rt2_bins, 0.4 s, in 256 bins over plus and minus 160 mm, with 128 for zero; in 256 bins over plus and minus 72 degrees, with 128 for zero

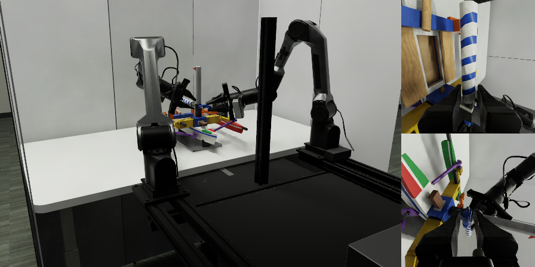R 298 -34 163, 51 83 -23, 1 26 97, 19. L 382 -6 158, -1 -86 -51, -1 -51 86, 22. Camera -816 626 453, 84 -46 -29, -49 -87 -1

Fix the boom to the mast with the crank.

0 129 128 128 128 128 128 173 126 127 128 128 128 127 153
